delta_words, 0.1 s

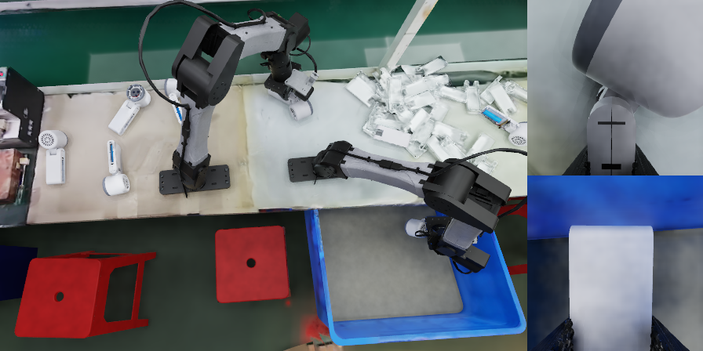R 559 990 117, 42 83 38, 13 36 -92, 41. L 70 823 491, 21 97 -14, -54 -1 -84, 20. Camera 859, 0 96 28, 100 0 0

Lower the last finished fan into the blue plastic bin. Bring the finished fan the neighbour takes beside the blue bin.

R left 10 down 26 away 22 tipaway 4 cw 1 tipleft 2 close 41 L close 20
